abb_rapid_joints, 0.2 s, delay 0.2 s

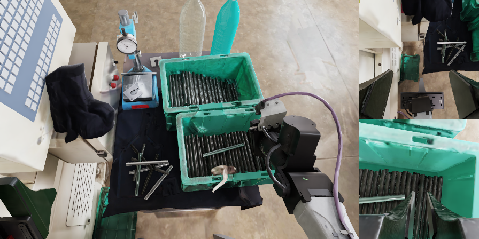R joints -4 63 37 -10 -5 -13, 322 -245 134, 80 3 -60, 14 -98 13, 18. L joints 8 48 93 -81 7 5, 155 234 369, 81 -1 -59, -1 -100 0, 87. Camera 107 -10 706, 43 -2 -90, -5 -100 0
T_ROB_R: MoveAbsJ [-4.0,63.2,36.5,-10.1,-5.4,-13.2], vmax, fine, tool0;
T_ROB_R: g_MoveTo 17.6;
T_ROB_L: MoveAbsJ [7.9,48.4,92.7,-80.6,6.6,5.1], vmax, fine, tool0;
T_ROB_L: g_MoveTo 87.0;

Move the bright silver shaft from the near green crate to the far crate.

T_ROB_R: MoveAbsJ [-5.4,68.9,46.6,-27.3,-19.5,-32.3], vmax, fine, tool0;
T_ROB_R: g_MoveTo 17.4;
